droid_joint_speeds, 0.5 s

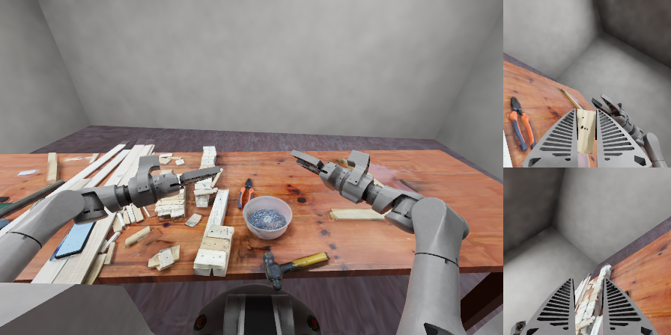R joints -78 5 28 -113 34 -69 38, 373 -132 240, 76 65 0, 42 -49 -76, 51. L joints 80 46 0 -89 -72 42 -52, 306 147 224, 47 -89 0, -63 -33 71, 33. Base. Camera -241 27 580, 85 0 -53, 0 -100 1

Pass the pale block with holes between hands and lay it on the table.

[-0.16, 0.04, -0.02, 0.27, 0.56, 0.03, 0.31, 0.57, 0.07, -0.87, 0.02, -0.27, -0.58, -0.04, 0.82, 1.00, 0.000, 0.000, 0.000]
